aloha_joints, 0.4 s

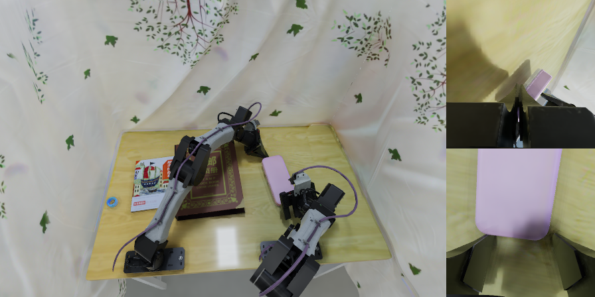R joints -45 45 11 -30 -40 -51, 168 -272 20, 70 22 -68, 29 -96 -2, 80. L joints -36 150 122 -32 43 -43, 379 -205 33, -9 -77 -63, -3 -63 77, 0. Camera -169 -17 908, 56 -1 -83, -6 -100 -3
[-0.622, 2.610, 2.127, -0.562, 0.747, -0.758, 0.00, -0.781, 0.786, 0.192, -0.520, -0.705, -0.894, 0.92]

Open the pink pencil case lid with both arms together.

[-0.607, 2.655, 2.148, -0.563, 0.727, -0.734, 0.00, -0.770, 0.761, 0.191, -0.505, -0.696, -0.852, 0.92]
